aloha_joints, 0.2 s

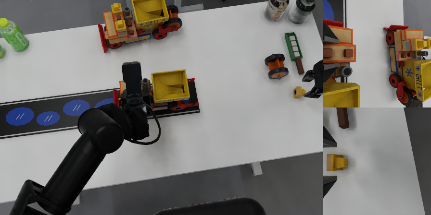R joints -76 -55 116 -56 151 1 -52, 468 -481 60, 3 17 -98, -98 18 0, 46. L joints -28 23 -43 -98 80 44 65, 516 69 128, 64 -2 -77, -4 -100 -1, 31. Camera 140 51 1113, 30 -5 -95, -16 -99 0
[-0.497, 0.400, -0.756, -1.703, 1.398, 0.769, 1.139, 0.29, -1.325, -0.963, 2.022, -0.979, 2.635, 0.011, -0.909, 0.43]

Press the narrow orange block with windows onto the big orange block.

[-0.493, 0.402, -0.755, -1.710, 1.392, 0.761, 1.136, 0.00, -1.325, -0.963, 2.022, -0.979, 2.635, 0.011, -0.909, 0.42]
